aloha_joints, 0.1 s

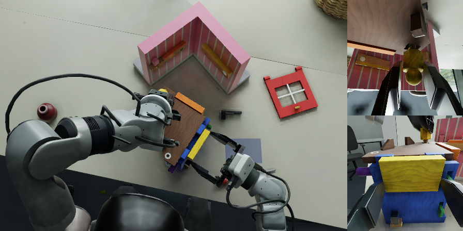R joints 6 -36 5 -15 36 -3 58, 224 -65 119, 37 93 2, 93 -37 -2, 71. L joints -151 39 -135 -24 -6 3 -38, 307 41 178, 57 -1 -82, 0 100 -2, 25. Camera 77 -32 936, 25 5 -97, 20 -98 0
[-2.632, 0.681, -2.353, -0.422, -0.096, 0.053, -0.662, 0.30, 0.104, -0.634, 0.092, -0.262, 0.628, -0.060, 1.007, 0.86]

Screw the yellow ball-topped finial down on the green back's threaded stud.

[-2.593, 0.796, -2.352, -0.416, 0.166, -0.132, -0.569, 0.00, 0.104, -0.634, 0.092, -0.262, 0.628, -0.060, 1.006, 0.37]
